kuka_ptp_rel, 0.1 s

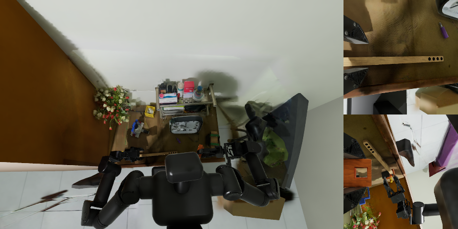R joints 30 -51 -14 -109 22 -79 37, 169 -153 209, -1 94 -35, 30 34 89, 48. L joints 49 42 24 -130 -12 3 -69, 199 262 70, 9 -53 -85, -100 -2 -9, 44. Camera 72 40 1344, 33 -1 -94, -4 -100 0

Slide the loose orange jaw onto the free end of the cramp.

R: PTP_REL {A1 3.35, A2 4.06, A3 -6.33, A4 -7.04, A5 22.54, A6 -1.10, A7 -22.86}
R: GRIP(2.7)
L: PTP_REL {A1 -0.73, A2 -0.03, A3 -0.54, A4 1.86, A5 2.08, A6 -0.80, A7 -0.80}
L: GRIP(43.4)
